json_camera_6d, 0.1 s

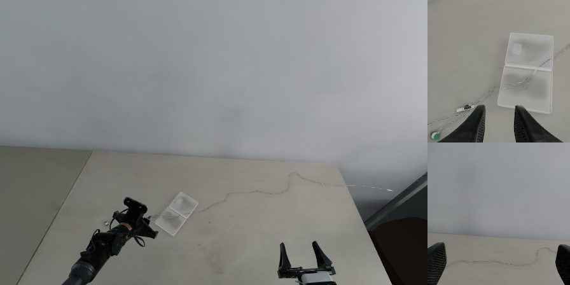R 267 325 683, -6 -77 64, 100 -2 7, 100. L -254 278 810, 16 2 99, 91 39 -15, 28. Camera 964, 3 -69 -72
{"right": {"position": [0.267, 0.325, 0.683], "rotation": [0.037, -0.642, -0.766, 0.998, -0.021, 0.066], "gripper": 0.100}, "left": {"position": [-0.254, 0.278, 0.810], "rotation": [0.388, -0.920, -0.045, 0.908, 0.390, -0.152], "gripper": 0.028}}

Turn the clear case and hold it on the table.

{"right": {"position": [0.267, 0.325, 0.683], "rotation": [0.037, -0.642, -0.766, 0.998, -0.021, 0.066], "gripper": 0.100}, "left": {"position": [-0.247, 0.285, 0.844], "rotation": [0.428, -0.899, 0.091, 0.890, 0.402, -0.213], "gripper": 0.022}}
